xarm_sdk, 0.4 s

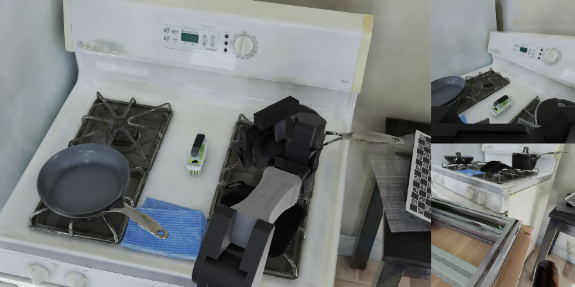R 541 17 193, 63 75 -20, 76 -65 -4, 51. Camera -349 -123 1141, 67 15 -73, 22 -98 0
arm.set_servo_cartesian([540.8, 16.9, 193.1, -169.9, -78.5, 39.4])
arm.set_gripper_position(580)

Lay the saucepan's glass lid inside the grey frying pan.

arm.set_servo_cartesian([577.7, -32.8, 190.0, -173.4, -82.8, 42.9])
arm.set_gripper_position(578)
